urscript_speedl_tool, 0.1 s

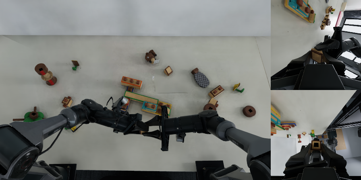R 40 704 161, -89 46 -1, -8 -16 -98, 31. L 25 705 162, 83 54 -15, 55 -83 9, 31. Camera 849, 0 91 42, 100 0 0

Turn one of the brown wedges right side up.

speedl(in_tool([0.000, 0.000, 0.000, 0.00, 0.00, 0.00]), a=5) # right
rq_move(140) # right
speedl(in_tool([0.000, 0.001, 0.004, 0.00, 0.00, 0.00]), a=5) # left
rq_move(255) # left
